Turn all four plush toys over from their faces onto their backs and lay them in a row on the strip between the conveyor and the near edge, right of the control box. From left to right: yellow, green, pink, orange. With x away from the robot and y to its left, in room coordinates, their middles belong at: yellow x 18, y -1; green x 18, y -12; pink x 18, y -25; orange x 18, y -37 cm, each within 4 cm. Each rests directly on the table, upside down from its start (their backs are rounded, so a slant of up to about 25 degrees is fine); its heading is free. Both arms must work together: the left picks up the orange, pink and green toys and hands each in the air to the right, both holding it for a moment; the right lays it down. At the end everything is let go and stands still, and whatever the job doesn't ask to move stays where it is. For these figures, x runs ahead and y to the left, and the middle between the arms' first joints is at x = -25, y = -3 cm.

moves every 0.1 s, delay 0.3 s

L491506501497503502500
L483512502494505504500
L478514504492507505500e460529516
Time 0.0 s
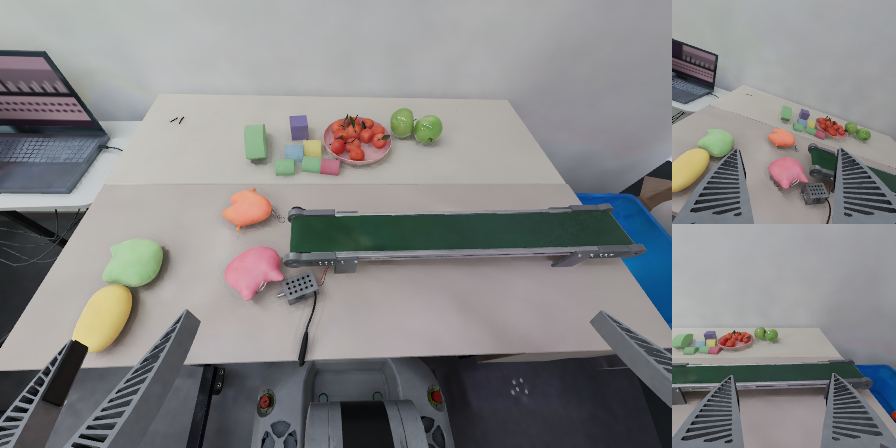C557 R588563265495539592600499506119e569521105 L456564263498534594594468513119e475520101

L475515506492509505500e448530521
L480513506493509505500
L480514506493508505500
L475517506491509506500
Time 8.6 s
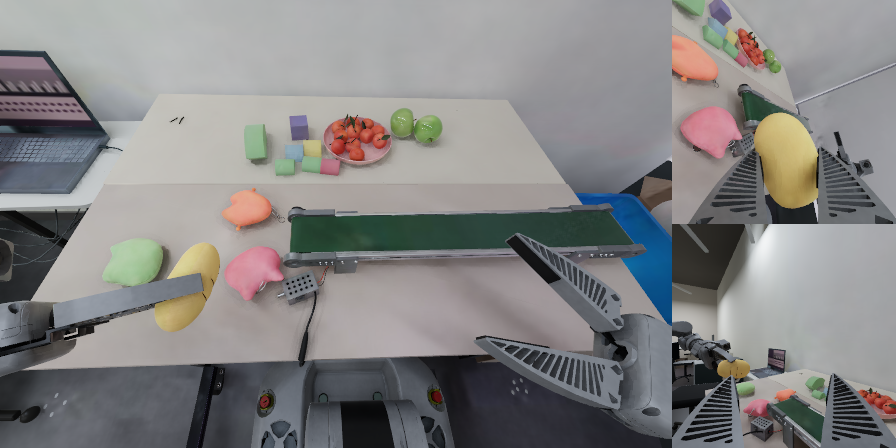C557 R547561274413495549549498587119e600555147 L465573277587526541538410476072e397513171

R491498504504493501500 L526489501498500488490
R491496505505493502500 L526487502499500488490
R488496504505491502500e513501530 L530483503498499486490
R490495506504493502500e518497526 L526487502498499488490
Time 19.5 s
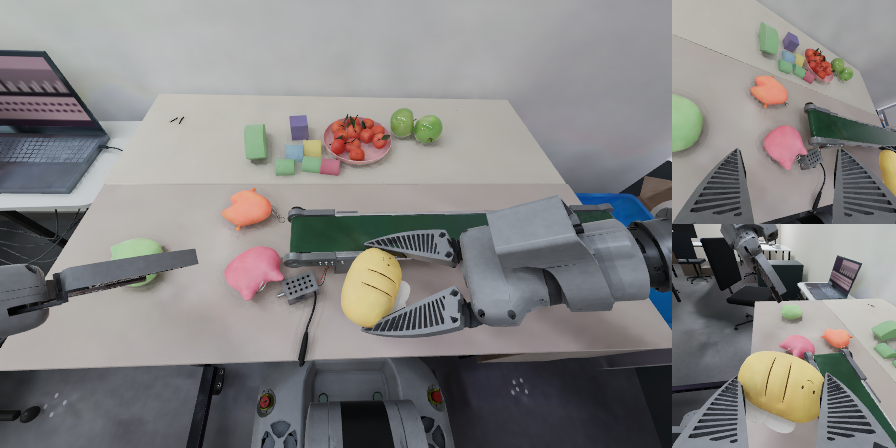C557 R518580280422562505505498600103e636528205 L447580286549569554583444496118e395499164

R498509502499501493500 L480507507500499511500
R497507503499501493500 L480508507500499511500
R499515502498501489500 L470512509500498516500e500501508
R497509502499500492500 L479507507501499512500e501507505
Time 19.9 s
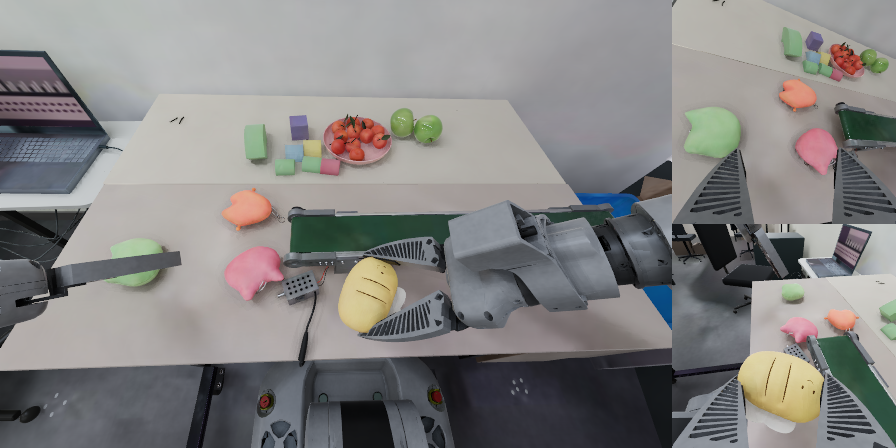C557 R518586280431573504506501600103e631530212 L435585289532578554593463499118e394498167

R496507504499501493500 L481503509501499511500
R498515502498501491500 L475509507500499514500
R498511503499501493500 L479506508501499511500e501504507
R498508504500501497500 L483504507501499507500e501512503
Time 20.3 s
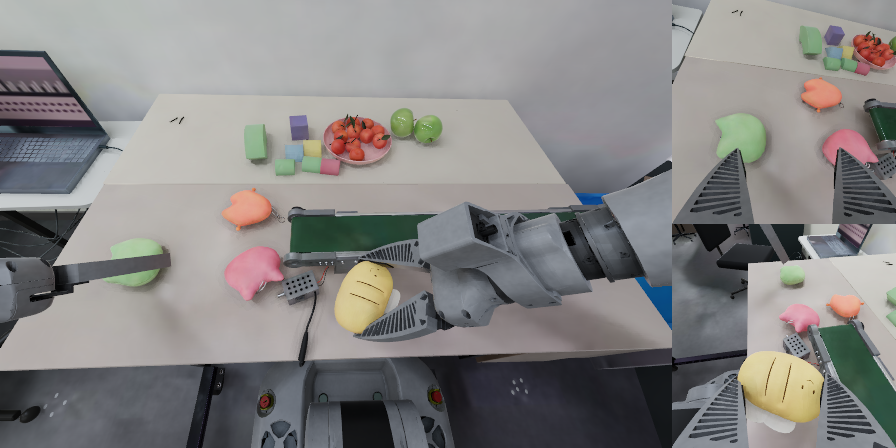C557 R517591280440580503508503600103e626530218 L426590291517583554598479501118e394498170

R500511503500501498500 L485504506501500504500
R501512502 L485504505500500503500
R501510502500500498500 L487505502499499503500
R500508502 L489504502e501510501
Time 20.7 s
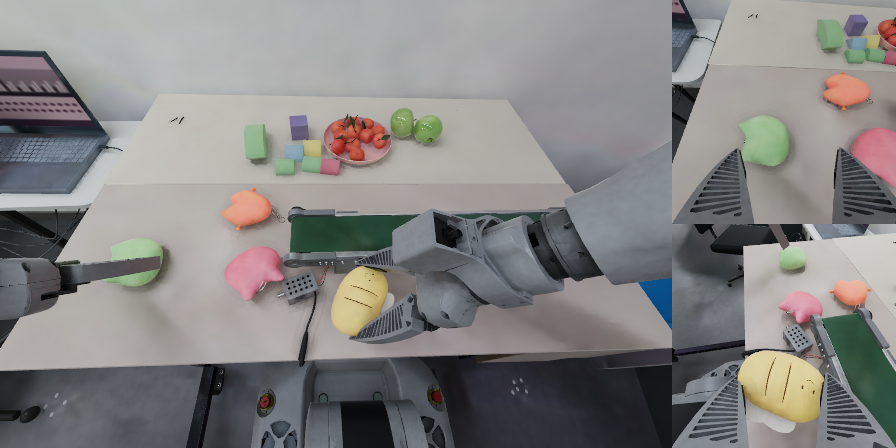C557 R516595280447585502509503600103e621531223 L418593292505584554600492502118e395499172

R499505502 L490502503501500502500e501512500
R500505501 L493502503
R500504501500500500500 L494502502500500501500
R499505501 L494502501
